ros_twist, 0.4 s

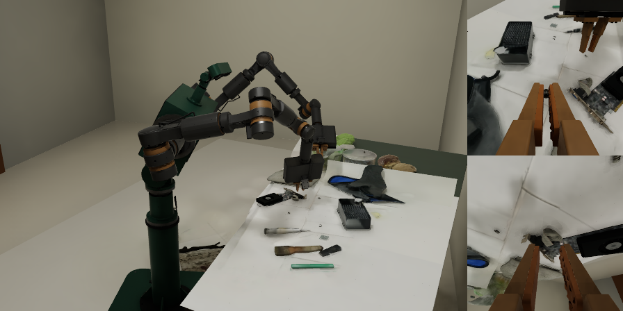R 576 -94 86, -4 39 -92, -96 -28 -7, 14. L 660 53 157, 6 -79 -61, -100 -9 1, 3. Base. Head -14 62. Camera 483 -1759 820, -9 93 -34, 100 10 0

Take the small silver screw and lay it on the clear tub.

right_twist: {linear: {x: -0.092, y: -0.066, z: -0.061}, angular: {x: -0.92, y: -0.28, z: 0.82}}
right_gripper: {position: 0.014}
left_twist: {linear: {x: 0.133, y: 0.231, z: 0.015}, angular: {x: 0.15, y: 0.05, z: 0.94}}
left_gripper: {position: 0.000}
cmd_vel: {linear: {x: 0.000, y: 0.000}, angular: {z: 0.005}}
head: {pan: 0.00, tilt: 0.00}
